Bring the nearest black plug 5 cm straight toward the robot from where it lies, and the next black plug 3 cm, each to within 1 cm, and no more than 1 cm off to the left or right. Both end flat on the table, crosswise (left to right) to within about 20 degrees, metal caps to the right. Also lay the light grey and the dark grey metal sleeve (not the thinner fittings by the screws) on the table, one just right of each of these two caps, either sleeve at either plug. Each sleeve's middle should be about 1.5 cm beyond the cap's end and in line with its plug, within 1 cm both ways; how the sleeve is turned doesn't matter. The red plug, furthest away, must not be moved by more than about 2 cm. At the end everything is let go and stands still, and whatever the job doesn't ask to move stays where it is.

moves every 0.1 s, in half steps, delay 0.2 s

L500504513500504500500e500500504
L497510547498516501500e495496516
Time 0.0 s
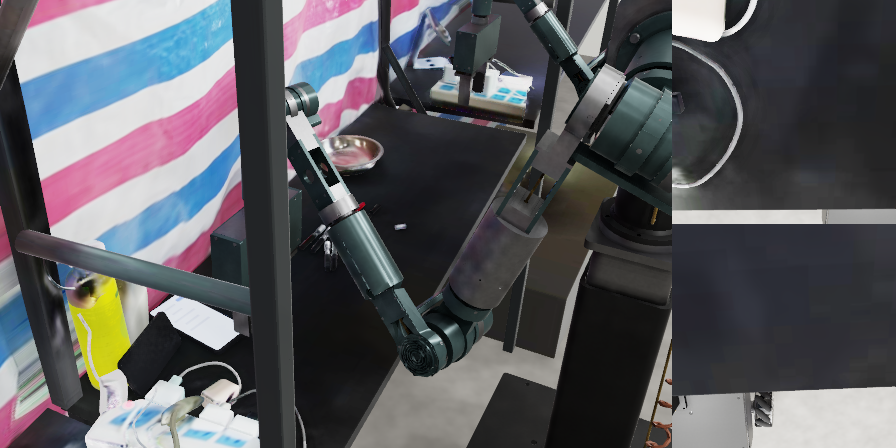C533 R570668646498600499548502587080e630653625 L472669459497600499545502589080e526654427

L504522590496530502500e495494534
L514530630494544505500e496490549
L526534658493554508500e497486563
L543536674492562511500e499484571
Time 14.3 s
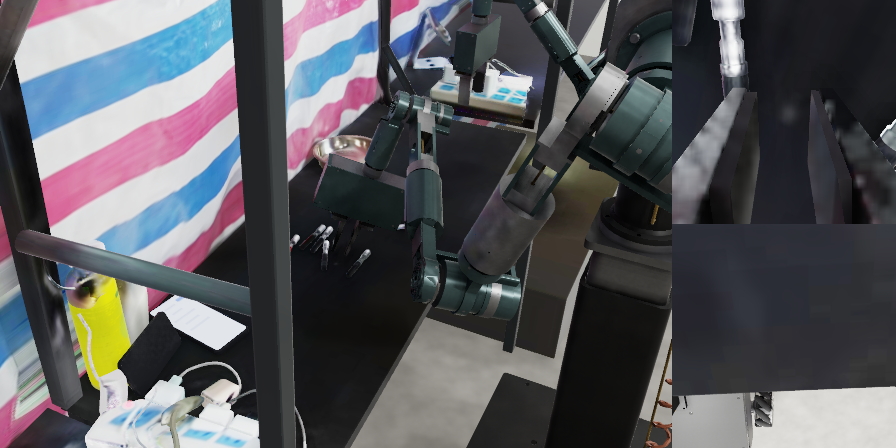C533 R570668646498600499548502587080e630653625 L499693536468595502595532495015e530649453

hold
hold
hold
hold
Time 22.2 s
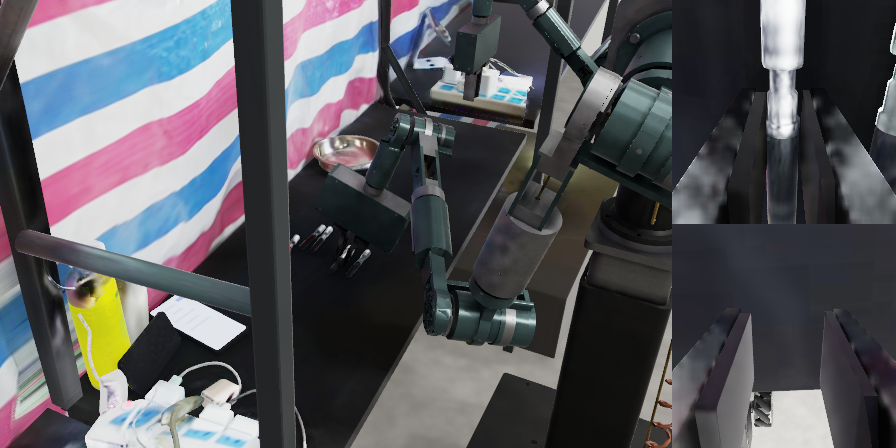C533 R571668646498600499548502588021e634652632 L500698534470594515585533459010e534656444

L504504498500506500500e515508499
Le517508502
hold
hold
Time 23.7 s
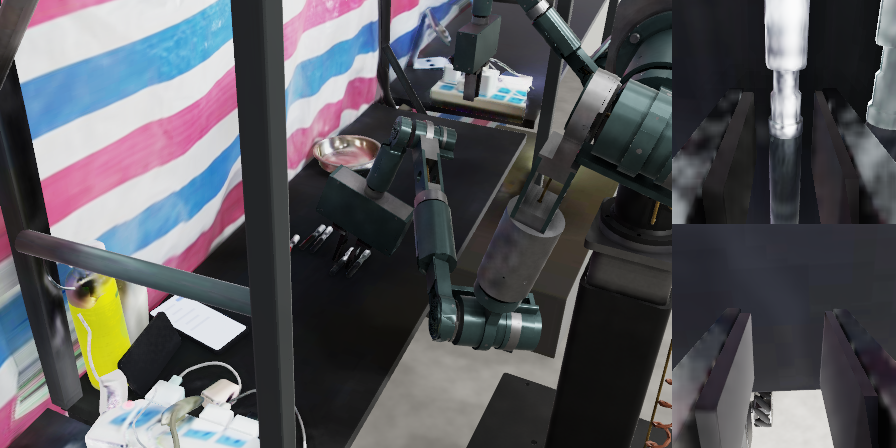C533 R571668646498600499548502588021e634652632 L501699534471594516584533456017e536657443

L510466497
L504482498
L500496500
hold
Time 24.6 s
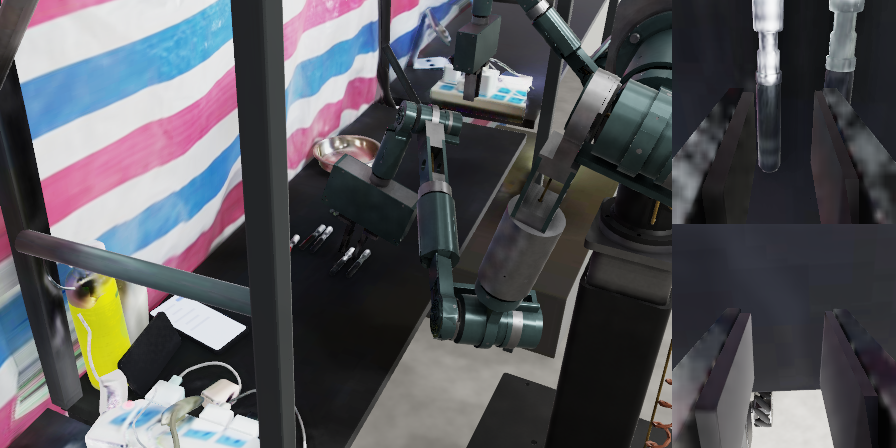C533 R571668646498600499548502588021e634652632 L502690528473595514586530458017e537657443

L461444351498470488500e515514468
L479464400500480491500e511508478
L491488462500494496500e503502492
L497498495
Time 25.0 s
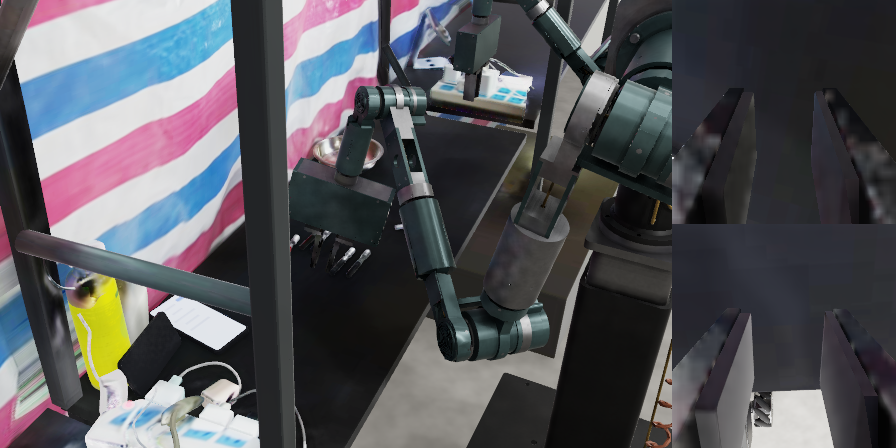C533 R571668646498600499548502588021e634652632 L491677499479598506595522477017e539659437

hold
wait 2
R494504492500498500500e496500497
R474512473497492499500e485500490
R451522445493486499500e472498481
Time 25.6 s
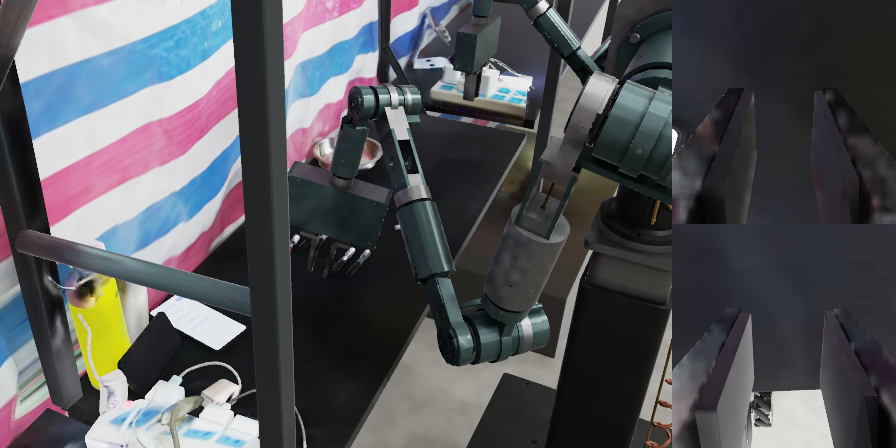C533 R570669646498600499548502588021e633652631 L491676496480598505595521479017e539659436

R431530416491478500500e460496471
R418534391493472499500e452494464
R413536367495468498500e445488459
R415536350497464499500e440484455
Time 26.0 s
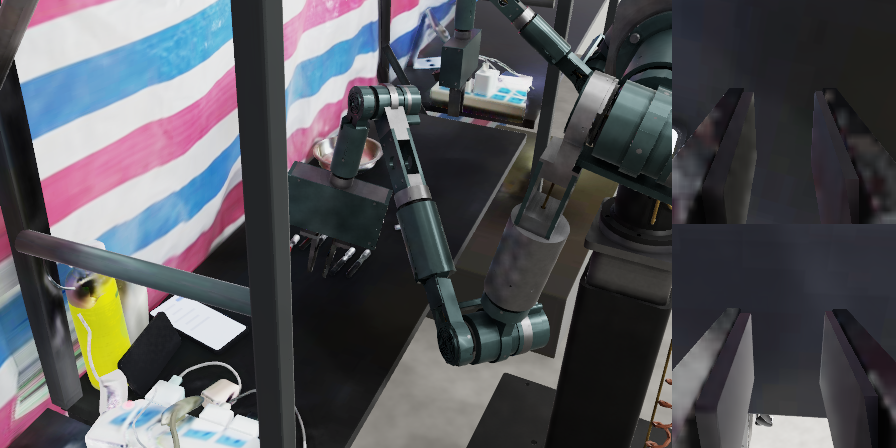C533 R559674633499600495537505593021e628651627 L491676496480598505595521479017e539659436

R422536342502462499500e438480451
R434534338504462500500e437476449
R446532345507462501500e441472452
R458532359512462501500e445470454
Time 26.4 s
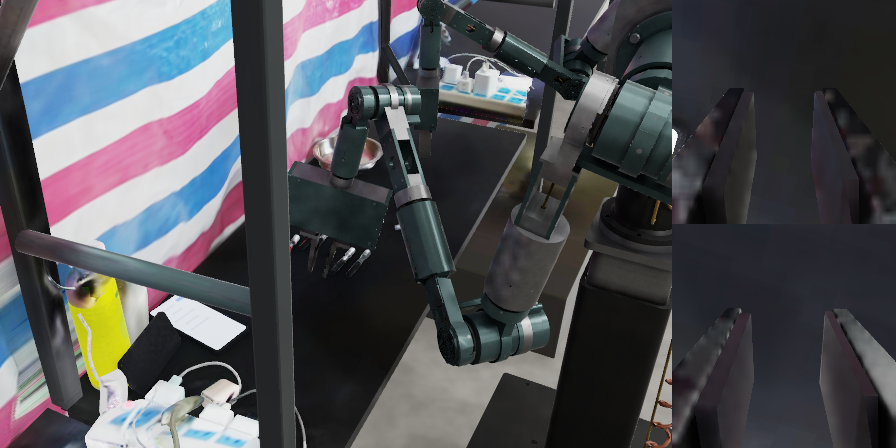C533 R541683600501600494511506599021e615647617 L491676496480598505595521479017e539659436

R470530378514466502500e451470458
R478524401513470504500e461472464
R486520426514476506500e469476471
R491516448512482505500e477480478
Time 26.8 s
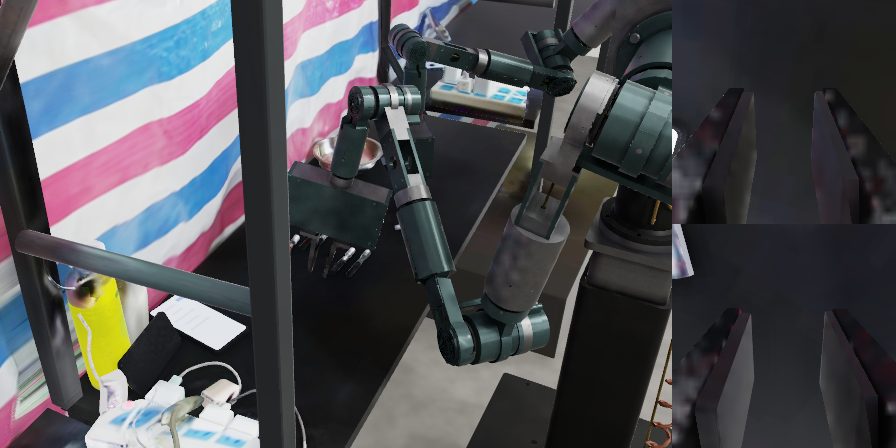C533 R532690572501600503484498599021e604641608 L491676496480598505595521479017e539659436

R494508471507490501500e485488485
R497502490e494494492
hold
hold
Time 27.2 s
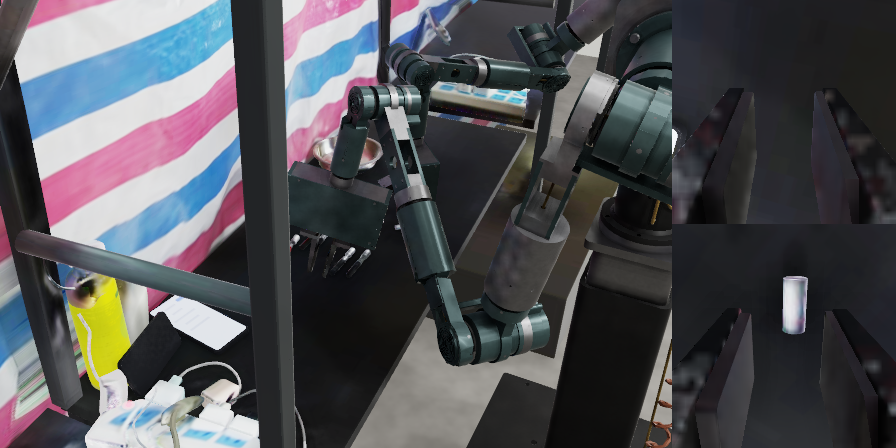C533 R530692562498600509473490596021e600638603 L491676496480598505595521479017e539659436

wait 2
R498504501
R499508503
R499508503
R499506503
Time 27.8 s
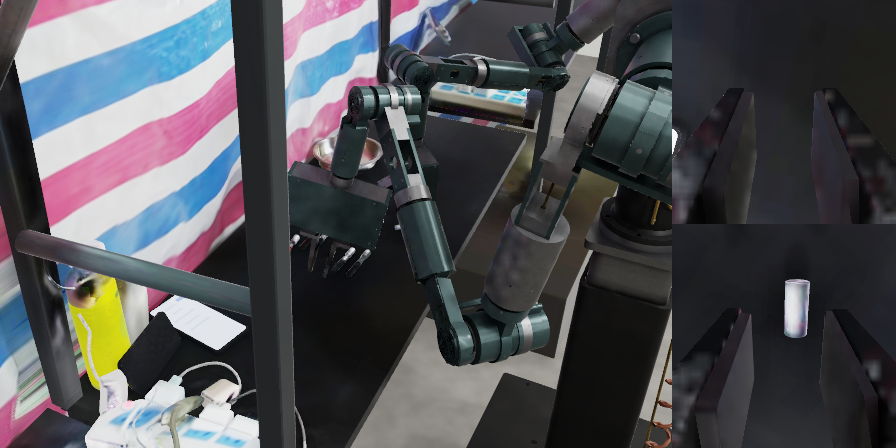C533 R530693561498600510473490596021e600638603 L491676496480598505595521479017e539659436

R498506501
R498506501
R501504502
R501504502e497494511
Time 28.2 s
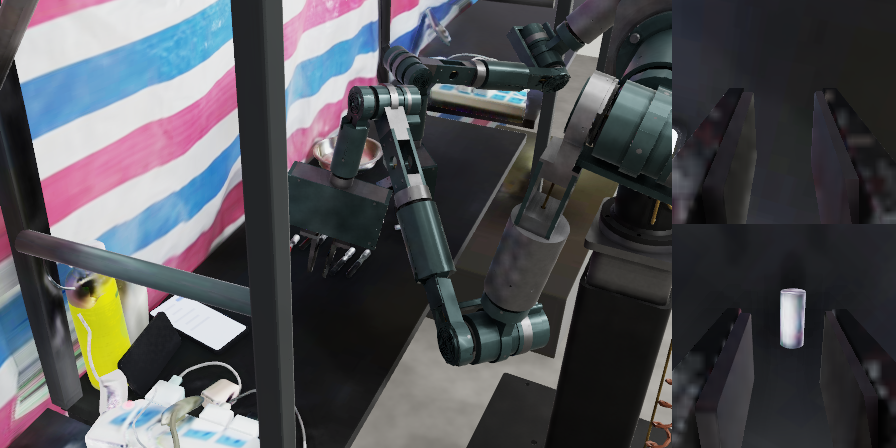C533 R529694562497600510474490596021e600637603 L491676496480598505595521479017e539659436

R498506501e497494511
R497504504501502502500
R498504501
R501506502
